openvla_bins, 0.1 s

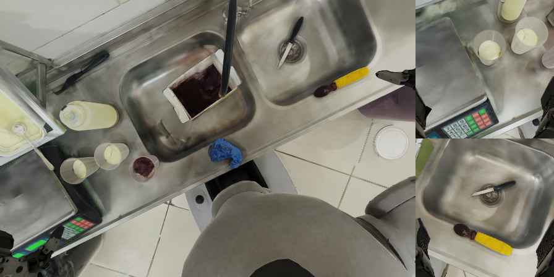R 413 -193 493, -58 -59 55, 67 -74 -8, 121. L -400 201 517, -6 -83 55, 100 -8 -2, 121. Camera 889, 0 8 -100

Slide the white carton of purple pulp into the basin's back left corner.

126 127 126 128 128 128 255 128 128 128 128 128 128 255
